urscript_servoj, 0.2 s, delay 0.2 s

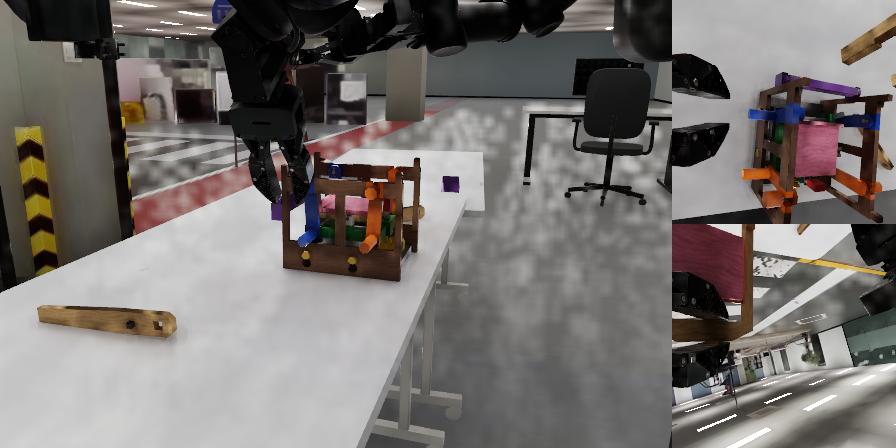R joints -39 -58 61 -119 15 14 -3, 548 -67 359, 76 64 -11, 26 -14 96, 23. L joints -52 48 -66 -100 16 39 -55, 457 124 152, 2 -49 -87, -100 -5 0, 26. Camera 174 842 318, 27 -92 -27, -96 -28 0
servoj([-0.6765, -1.0185, 1.0598, -2.0739, 0.2644, 0.2475, -0.0526]) # right
rq_move(195) # right
servoj([-0.9099, 0.8414, -1.1492, -1.7535, 0.2810, 0.6889, -0.9686]) # left
rq_move(186) # left

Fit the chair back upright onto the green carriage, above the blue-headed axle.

servoj([-0.6795, -1.0484, 1.1284, -2.1183, 0.3845, 0.2258, -0.0113]) # right
rq_move(255) # right
rq_move(185) # left
